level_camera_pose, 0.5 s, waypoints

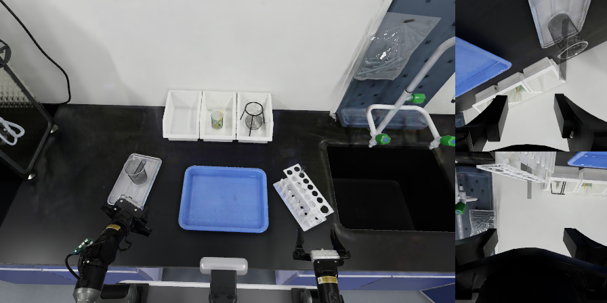R 295 855 262, 1 10 99, -100 7 0, 86. L -272 842 342, 14 58 81, -85 -35 40, 52. Camera 1052, 2 83 55, 100 -2 0
R574714316501510599400507500086 L432711336514558581415465540052

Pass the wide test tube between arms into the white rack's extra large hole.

L425713369526572565435463567052
